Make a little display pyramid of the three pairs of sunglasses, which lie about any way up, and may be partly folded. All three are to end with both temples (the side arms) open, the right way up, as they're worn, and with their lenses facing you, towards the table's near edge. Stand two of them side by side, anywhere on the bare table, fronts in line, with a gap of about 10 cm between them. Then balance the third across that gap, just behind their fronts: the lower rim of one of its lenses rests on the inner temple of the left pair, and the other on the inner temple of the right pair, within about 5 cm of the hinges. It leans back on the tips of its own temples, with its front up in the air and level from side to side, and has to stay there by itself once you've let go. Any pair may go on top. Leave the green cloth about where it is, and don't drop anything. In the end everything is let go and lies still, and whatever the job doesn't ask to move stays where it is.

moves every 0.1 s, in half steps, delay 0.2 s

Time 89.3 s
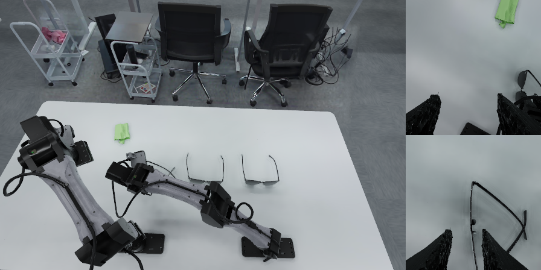C557 R444711338488582556596496526034 L402663330479590538589502546059

R514518508505500490500 L503492501
R514518508505500490500 L503492501
R514518508505500490500 L504492500
R514518508505500490500 L504492499
R516518507505500490500 L504492499
R513514506503500490500 L504492499
R508508503502500495500 L504492500
R504502505 L503492501
R503502503 L502494499
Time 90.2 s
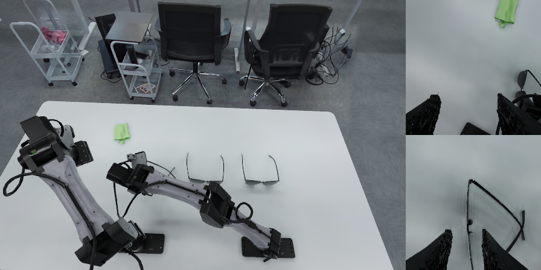C557 R445713338490582556596493527034 L402663330479590539589501546059

R503502503 L502494499
R503502503 L502494499
R503502503 L502494499
R503502503 L502494499
R497510508502500499500 L502494499
R489516515501500504500 L502494499
R483532524 L502496499
R483546528
R487554533
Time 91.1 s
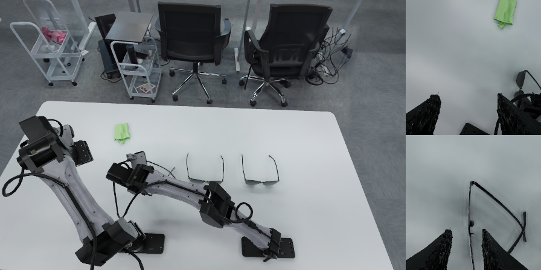C557 R444713339489582557596494527034 L402663330479589539589501546059

R490550536501502502500
R492528529
R490520523
R493522520
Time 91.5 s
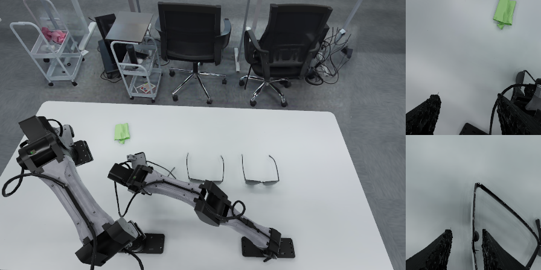C557 R442721343489581557596494527034 L402663330479589540589500546059

R496526517
R500528517
R503526518
R502524516497500499500
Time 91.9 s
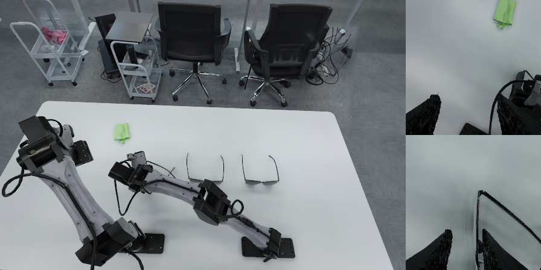C557 R441723345488581558596495527034 L402663330479589540589500546059

R503526514
R507530512496500495500
R509532512496500495500
R506526510496500495500
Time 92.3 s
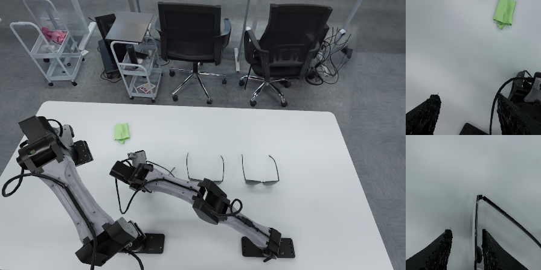C557 R441724346488580558596494527034 L402663330479589540589500546059

R505520509
R505516507
R502510506
R503508507
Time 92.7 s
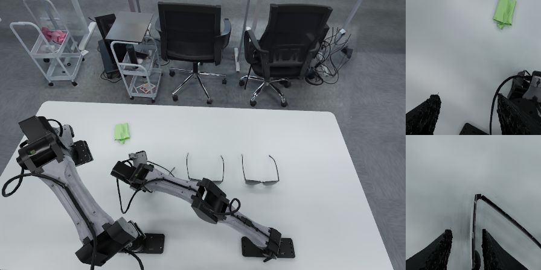C557 R442726347490581558596493527034 L402663330479589540589500546059

R502508506
R502508506
R502508506
R502508506
R502508506
R502508506
R500504504
hold
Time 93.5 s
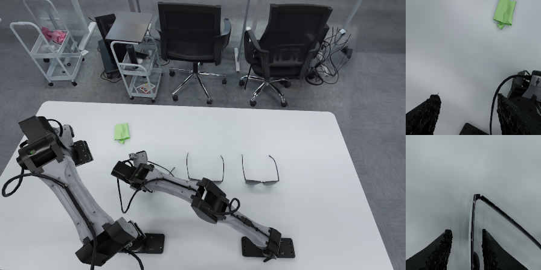C557 R442728347491581558596492527034 L402663330479589540589500546059

hold
hold
R497496499
hold
